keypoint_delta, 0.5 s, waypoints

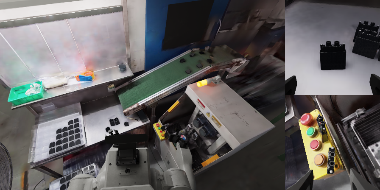R 280 1275 584, -27 65 71, 93 37 1, 45. L -326 1315 626, -53 37 76, 82 0 57, 89. Camera 1324, 0 76 66, 100 0 0

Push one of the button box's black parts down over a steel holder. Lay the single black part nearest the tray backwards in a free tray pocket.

R477534508514501507505499499 L478518527480498489511497508
